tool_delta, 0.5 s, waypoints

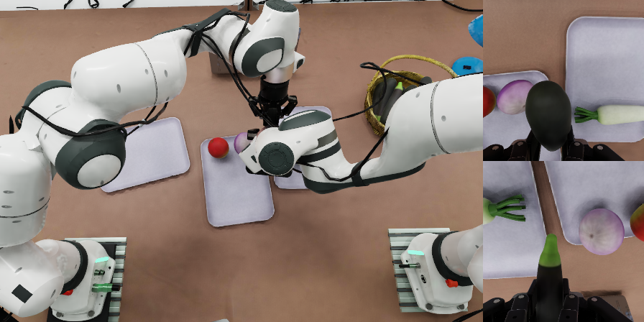R 83 882 396, 4 84 54, -100 0 8, 31. L 84 864 423, 0 96 -29, 100 0 2, 36. Camera 1025, 0 95 32, 100 0 0

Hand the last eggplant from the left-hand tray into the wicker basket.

R512498503500502499469 L490491471500500500532
